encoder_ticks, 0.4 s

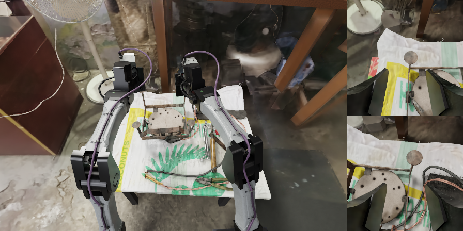R joints 19 123 121 -25 10 6, 582 -51 259, 88 13 -45, 14 -99 -2, 61. L joints -6 115 111 -17 -6 -3, 590 183 296, 94 1 -35, 1 -100 1, 60. Camera -50 15 854, 62 -1 -78, -3 -100 -2
2265,3445,3420,1760,2158,2119,61,1977,3352,3311,1851,1975,2016,60

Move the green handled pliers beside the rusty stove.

2175,3175,3164,1619,1928,1951,60,2028,3229,3193,1757,2019,2028,60
